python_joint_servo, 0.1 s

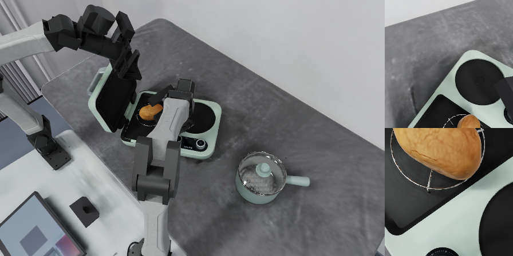R joints 33 115 94 -52 -19 -48, 345 -46 90, 6 43 -90, 99 -10 2, 55. L joints -25 83 88 -46 0 0, 345 138 283, 69 -33 -65, -42 -91 1, 70. Camera -10 -447 918, 41 38 -83, 68 -73 0
right.servo_j([0.581, 2.012, 1.647, -0.899, -0.328, -0.836])
right.gripper.move(0.055)
left.servo_j([-0.444, 1.447, 1.539, -0.801, 0.000, -0.007])
left.gripper.move(0.070)

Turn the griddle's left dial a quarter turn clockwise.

right.servo_j([0.582, 2.020, 1.607, -0.883, -0.316, -0.819])
right.gripper.move(0.056)
left.servo_j([-0.440, 1.452, 1.540, -0.805, 0.010, -0.002])
